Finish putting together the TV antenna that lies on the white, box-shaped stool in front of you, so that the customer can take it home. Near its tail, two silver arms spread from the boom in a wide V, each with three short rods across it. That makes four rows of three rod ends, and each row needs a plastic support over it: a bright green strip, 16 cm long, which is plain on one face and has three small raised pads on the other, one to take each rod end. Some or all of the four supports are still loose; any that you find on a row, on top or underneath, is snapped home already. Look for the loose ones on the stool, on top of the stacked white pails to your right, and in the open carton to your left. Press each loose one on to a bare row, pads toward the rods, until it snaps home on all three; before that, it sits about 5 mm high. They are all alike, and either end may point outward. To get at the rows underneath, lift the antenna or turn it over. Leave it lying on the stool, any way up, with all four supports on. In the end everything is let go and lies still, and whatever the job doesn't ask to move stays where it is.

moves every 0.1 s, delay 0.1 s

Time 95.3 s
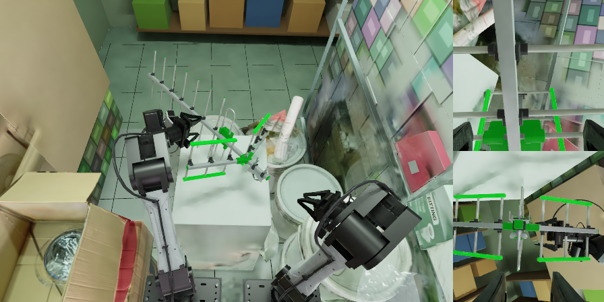C557 R562699339431548554429470436032 L480709417573535559523407527076

R500490498503503501500 L501482496503502499500
R500490498503503501500 L501483496503502499500
R500490498502503501500 L501483496503502499500
R500491498502503501500 L501483497503502499500
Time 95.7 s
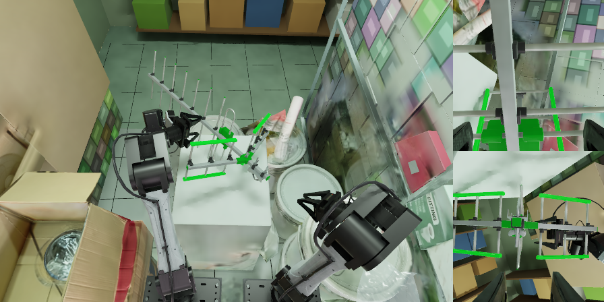C557 R562698339431547555429470436032 L480708417573535559523406527076

R501493499502502500500 L501485498
R500495500 L501491498
R500498500 L501499498
L501503498
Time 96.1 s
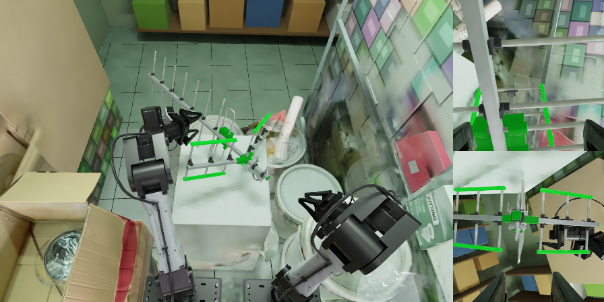C557 R562696339432546557428471437032 L480704416574532559523405523076

L500503499
L500502500
hold
hold
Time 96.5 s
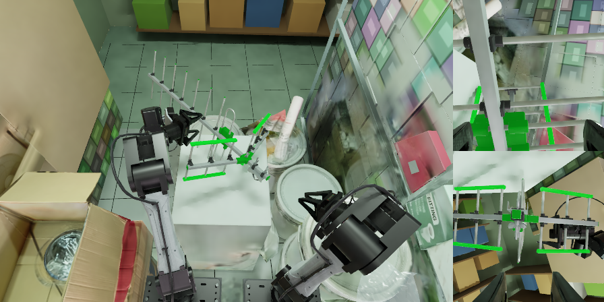C557 R562696339432546557428471437032 L480704416574532559522405524076

hold
hold
hold
hold
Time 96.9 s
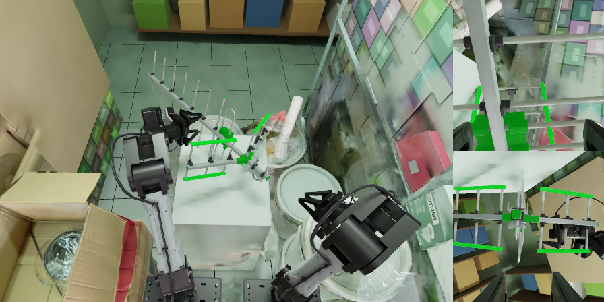C557 R562696339432546557428471437032 L480704416574532559522405524076

hold
hold
hold
hold
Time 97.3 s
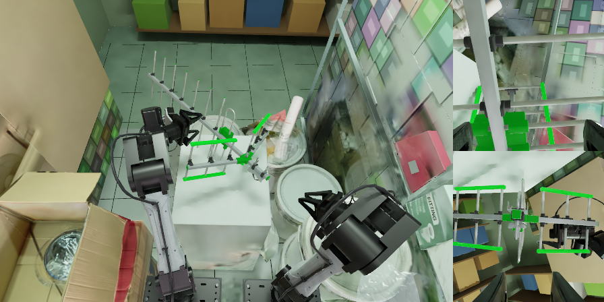C557 R562696339432546557428471437032 L480704416574532559522405524076

hold
hold
hold
hold
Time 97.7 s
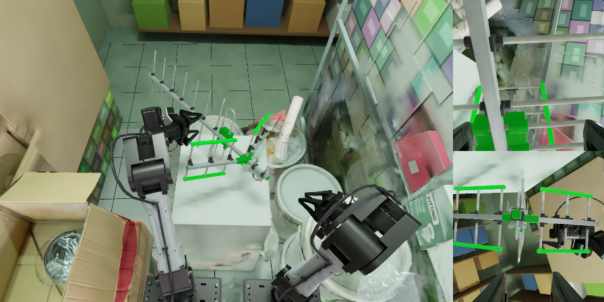C557 R562696339432546557428471437032 L480704416574532559522405524076

done
